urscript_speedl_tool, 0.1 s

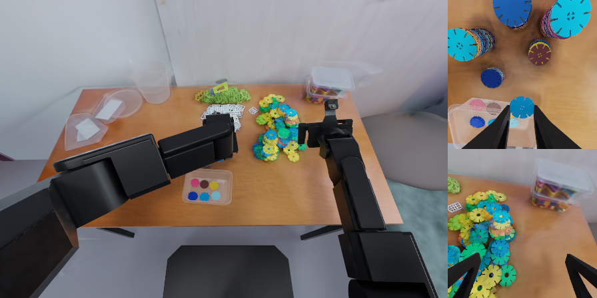R 302 511 386, 10 52 85, 99 -17 -1, 99. L -12 565 297, 0 100 1, 100 0 10, 27. Base. Camera 641, 0 87 50, 100 0 0

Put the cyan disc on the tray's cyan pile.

speedl(in_tool([0.000, 0.000, 0.000, 0.00, 0.00, 0.00]), a=5) # right
rq_move(1) # right
speedl(in_tool([-0.070, -0.067, -0.030, 0.00, -0.06, 0.21]), a=5) # left
rq_move(192) # left
set_base([0.000, 0.000, 0.00])
